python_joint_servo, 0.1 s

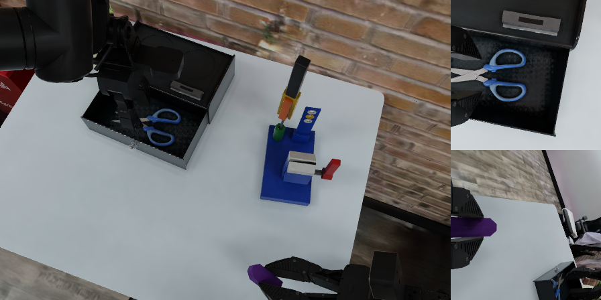R joints -15 -75 46 -135 -56 22 36, 237 -42 99, -12 86 -49, 95 -4 -31, 28. L joints 62 126 44 -101 39 42 -51, 454 323 59, 0 -1 -100, -99 -16 0, 46. Camera 174 15 771, 35 14 -93, 38 -93 0
right.servo_j([-0.266, -1.316, 0.804, -2.350, -0.971, 0.376, 0.630])
right.gripper.move(0.028)
left.servo_j([1.076, 2.198, 0.765, -1.771, 0.678, 0.733, -0.895])
left.gripper.move(0.046)

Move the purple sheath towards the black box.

right.servo_j([-0.282, -1.163, 0.789, -2.377, -1.213, 0.553, 0.292])
right.gripper.move(0.000)
left.servo_j([1.118, 2.203, 0.767, -1.747, 0.678, 0.713, -0.868])
